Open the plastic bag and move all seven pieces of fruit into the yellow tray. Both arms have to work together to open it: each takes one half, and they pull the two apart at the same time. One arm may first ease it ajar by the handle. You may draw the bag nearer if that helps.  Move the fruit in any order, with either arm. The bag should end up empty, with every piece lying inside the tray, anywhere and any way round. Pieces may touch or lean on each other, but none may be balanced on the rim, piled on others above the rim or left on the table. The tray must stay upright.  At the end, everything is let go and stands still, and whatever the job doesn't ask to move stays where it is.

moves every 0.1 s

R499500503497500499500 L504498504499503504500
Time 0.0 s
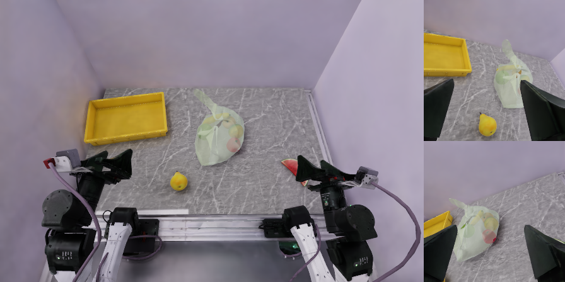C560 R576655324498487599591542507086 L434647320510494599591461488087

R498499506493499498500 L509495509497507508500
R495496513488498496500 L515491518495511513500
R493491518484497495500 L520485526493515516500
R490487522484496494500 L523482533493518518495
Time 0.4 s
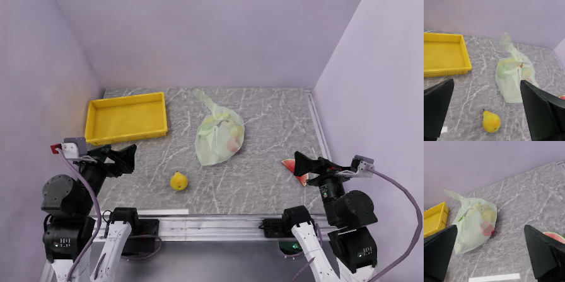C560 R574655328495500600592539504086 L436646326518502598594469483087

R489487524484496493500 L524482535494520519495
R488489525484496492500 L525483536496521518494
R486489525484495492500 L525484536497522518500
R489490516490496494500 L519487523500517513500
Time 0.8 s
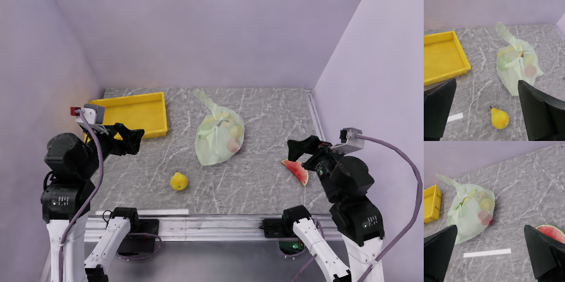C560 R569654337491520598594534502086 L441643339533516593594481471081

R489493517490497493500 L519487523501518512500
R492493518490499493500 L520488524501519511500
R496489515493500494500 L517484518503517509500
R492492521492499493500 L519488526502518509500
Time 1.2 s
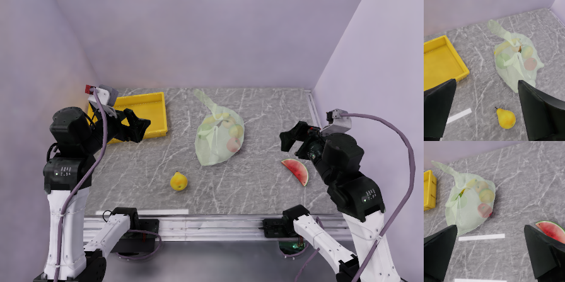C560 R565654343488532594596528502086 L445642347544523587590488458081

R489497522490498492500 L519495530501518509500
R490494516493498493500 L517490523502516507500
R487494520493497493500 L517492527503517507494
R486499521492497492500 L519494528503519507494
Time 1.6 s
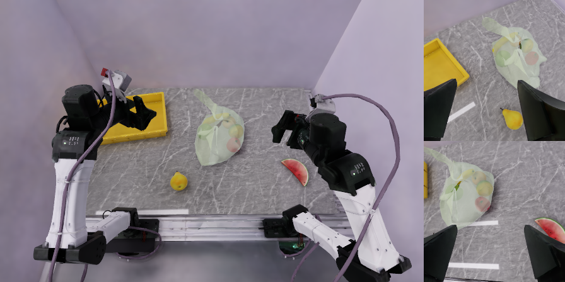C560 R560655350487544589598522503086 L448645359552531580585492448078

R489495517494498493500 L518493522504518506495
R485497521493497492500 L519493524504519505500
R484501521492497491500 L519497525504519504500
R487500518494498492500 L518495522504518503500
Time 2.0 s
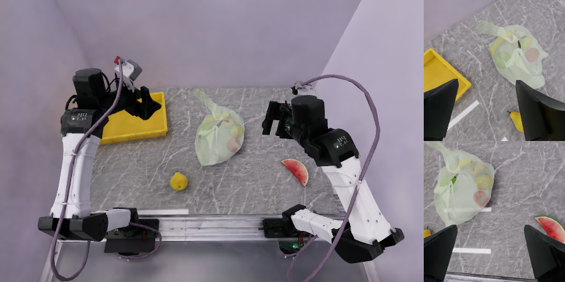C560 R553659357487556582599515505086 L452647369561535571577495436075

R485501519494498492500 L519500526504519503495
R484503519493498492500 L520502527504520503495
R485500518495498492500 L519500523505518502500
R482505519494497491500 L519504525505519501500
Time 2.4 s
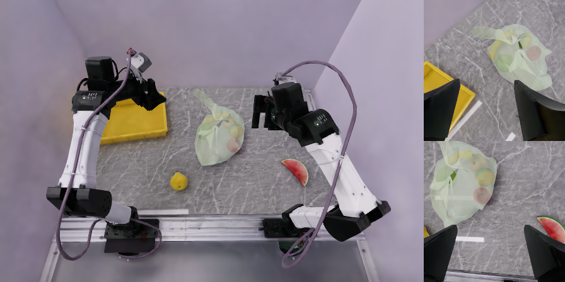C560 R546663364489564576599508508086 L455651380569538562568497427071

R482509517493497490500 L520508524505519501500
R484506516494497491500 L519503523506519500500
R482509517494497490500 L519507525506519499500
R482513516493496490500 L519509525506520498500
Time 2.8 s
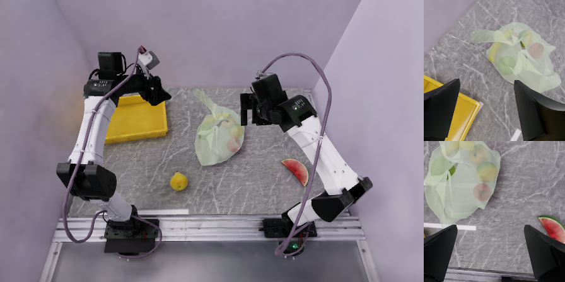C560 R539669370491573568599501512086 L458658390576539552557498418071

R482511515494496490500 L518508521505519498500
R481515515494496490500 L519511522506519497494
R481517514494496489500 L519514521505519496494
R482516512494496490500 L519513518505518496495
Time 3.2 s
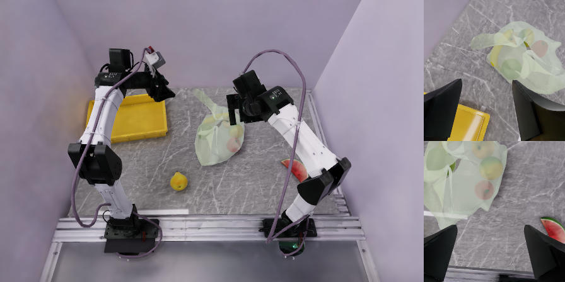C560 R531676374495579560598493517086 L461666400582538542546499411066

R481518512494496489500 L519515519505518495500
R481521511494496489500 L519518518505518494500
R482520509494496489500 L518517515505518493500
R481523508494496488495 L518520515505518493500
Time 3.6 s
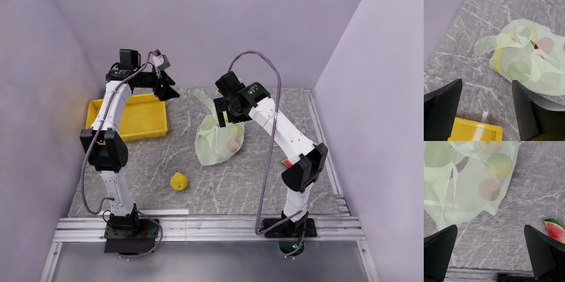C560 R523686378499585553596487523086 L464675408588535533535499406065

R482524507494496488495 L518522515505517492500
R484523506495496488500 L518520512505517492500
R486520505496496490500 L517522510504516491494
R490514504498497492500 L516519509505515491494
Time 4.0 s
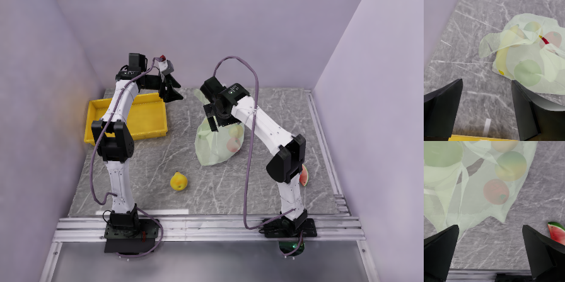C560 R516696380504589546594480529082 L467687415592531523524500403062

R493508504499497493500 L515516505504514491495
R495504503500498494500 L513511503504512491500
R498499503501499495500 L512506501503510492500
R502496501502499496500 L510502498502509493500
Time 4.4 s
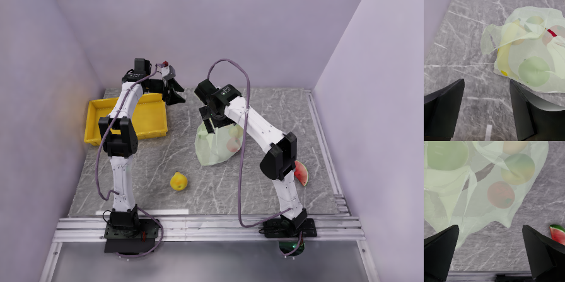C560 R513700381506590544592478531082 L469696418594528517518500402060

R504493500502500497500 L509498499502507493500
R505491500502500497500 L509497498502507494500
R505491500503500497500 L508498496500506494500
R505491500503500497500 L508499497500506494500
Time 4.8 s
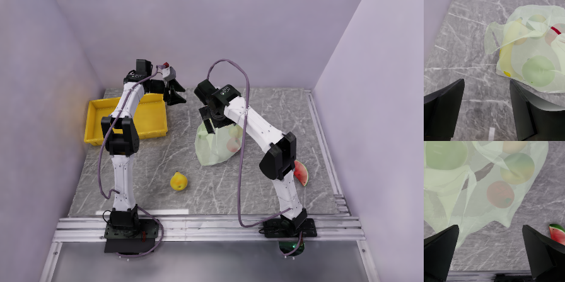C560 R513700381507590544592477531082 L469698420595527516516501401060

R504492500502500498500 L508500496499506494500
R502492500 L508499497500506494500
R501494500 L507495496500505494500
R501497500 L507492494500505495500
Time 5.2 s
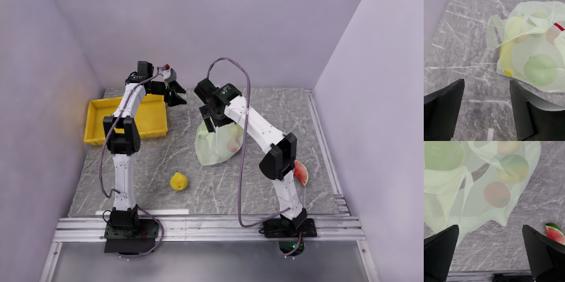C560 R514698381508589546592476531082 L470701421595526515515501401060

L507489493500505495500
R500502499 L507489493500505495500
R500502499 L507490493500505495500
L507492492499505495500
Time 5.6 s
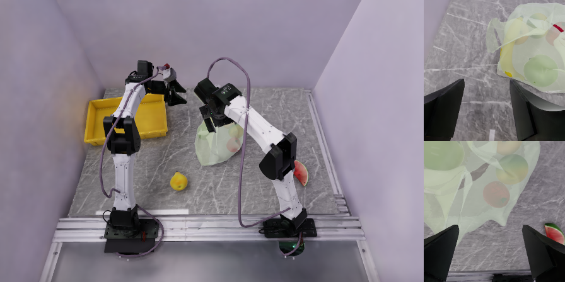C560 R514698381508589546592475531082 L470699421596525514514502401060

L506493493499504495500
L504495495499503497500
R500502499 L502497497
hold
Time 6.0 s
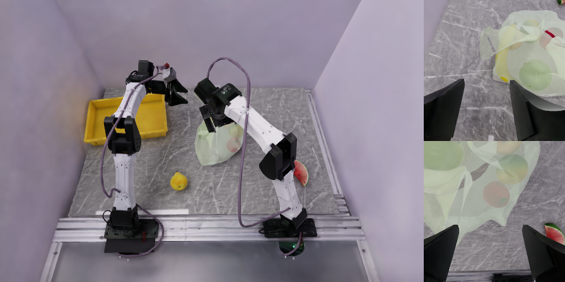C560 R514698381508589546592475531082 L471698419597522510511501401060

hold
hold
hold
hold
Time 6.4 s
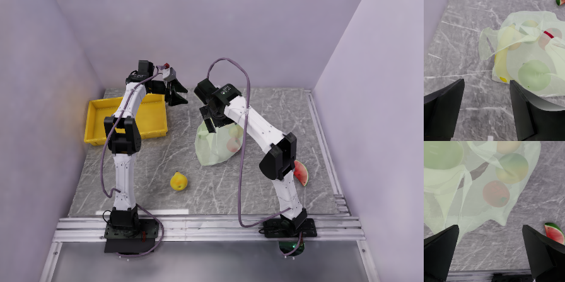C560 R514698381509589545592475531082 L471698419597521510510500401060

hold
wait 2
L505500504501498500500
L511499508502498500500
L524501508502497500500
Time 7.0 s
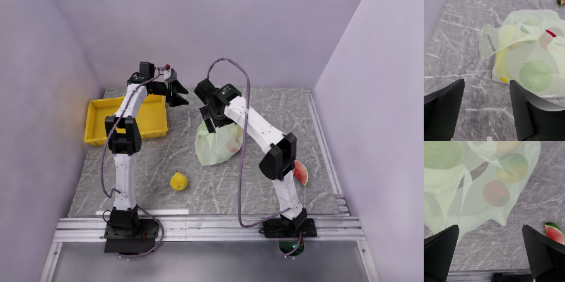C560 R514698381509589545592475531082 L473700420597521510510499401060

L533495508503497500500
L538497506503497501494
L537490507504497501494
L531485507505497501492
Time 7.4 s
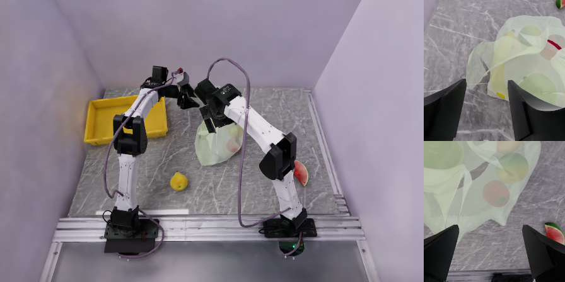C560 R514698381509589545592475531082 L486704419598521507508497400054

L525488506504497501495
L513491506503496501487
L504492507503495501487
L498493507502495501487
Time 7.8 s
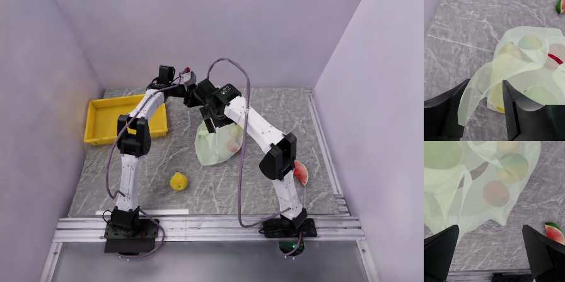C560 R514698381509589545592475531082 L492703419598520506507499400039

L497494506502495501487
L497493505502496501487
L497493505502496501487
L497491504502496501487
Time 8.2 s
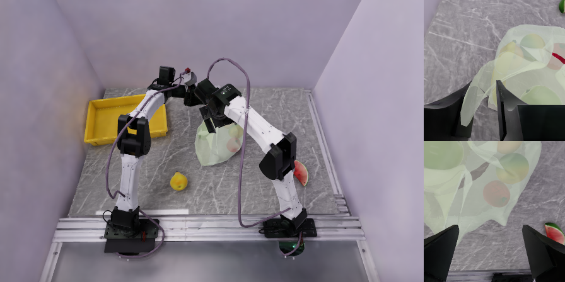C560 R514698381509589545592475531082 L492704420597521508508498400023

L498489503502497501490
L498489502503498501493
L499490504505499501500
L499492503505500500500
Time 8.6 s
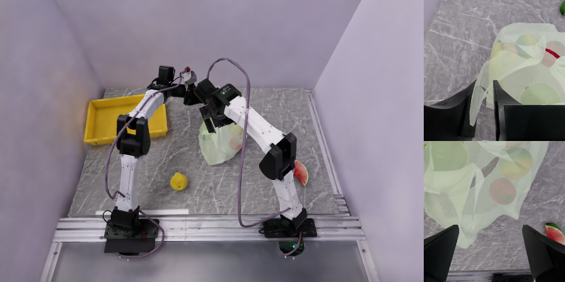C560 R514698381509589545592475531082 L491703420597522510511497401017

L500494502504500500500
L500494502504500500500
L497494500504500500494
L493496498503500501494
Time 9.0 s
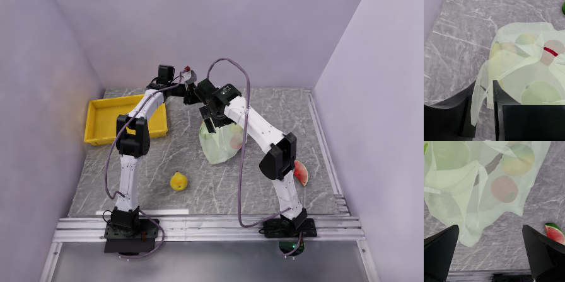C560 R514698381509589545592475531082 L491702420597522511511499401015

L490498496502500501494
L488503494500499502493
L485508493497498502495
L483510493496498502492
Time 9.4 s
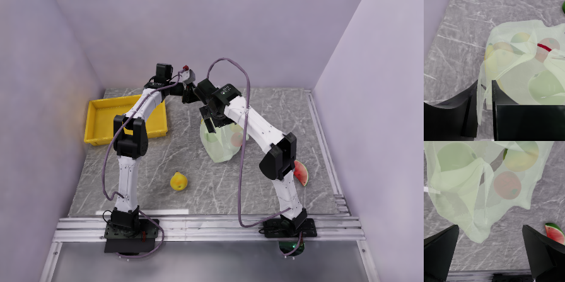C560 R514698381509589545592475531082 L490699419597522512511503401013

L483511493496497503495
L483511493496497503495
L483512493496497503504
L484511493497497502500
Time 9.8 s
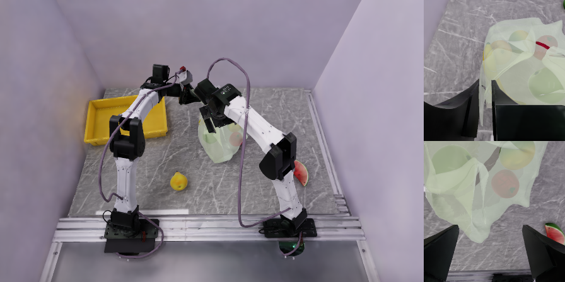C560 R514698381509589545592475531082 L486699417596524514513504401013

L486511495497497502500
L487510496497496501500
L490507498498494501500
L490506498498492500500
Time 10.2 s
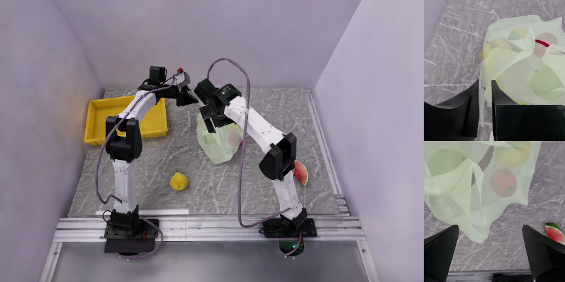C560 R514698381509589545592475531082 L483699415595526517517504402013

L490504498498491499500
L490501499499491498500
L487497499501493493500
L485493498503495490500
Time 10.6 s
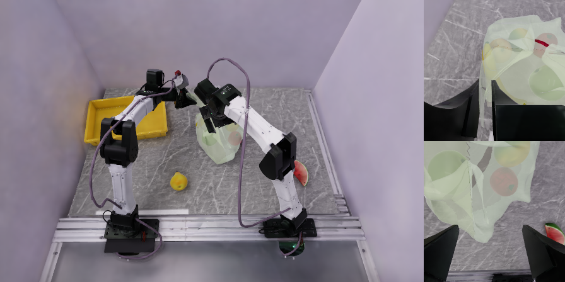C560 R514698381509589545592475531082 L481699413594525525524504403013

L480501496501496487500
L478506494500498487500
L481509493499500488500
R498503505 L483506493500502487500
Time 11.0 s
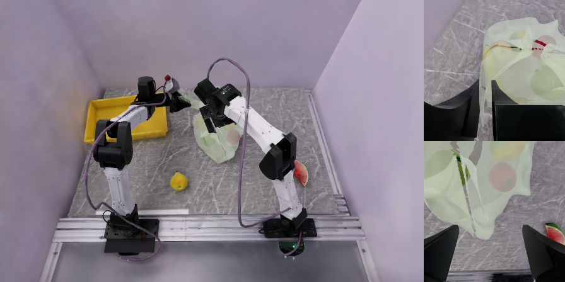C560 R514698381509589545592475531082 L475701412594516530530502405013

R497506508501499500500 L486501492502504486500
R495508511 L488499492503504486500
R495508511 L492500493502504489500
R496511511 L494504494500504492500
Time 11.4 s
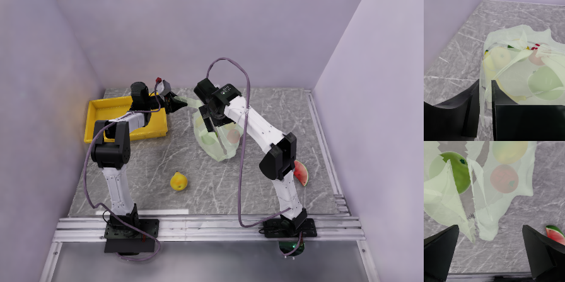C560 R513698382507588547592476531082 L471697410595503530530506405013

R497513511 L495511495498504493500
R496516512 L494518496495503494500
R495518513 L492525496493502494500
R496520513 L491529497492502495500
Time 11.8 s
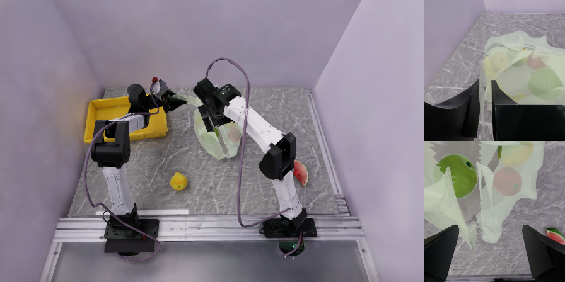C560 R512699383506588547592476532082 L470694409596496528528510405013

R497519512498500498500 L492530498491501496500
R498515510 L494528498491501497500
R499513509 L496528499491501498500
R499511509 L497529499490501499500
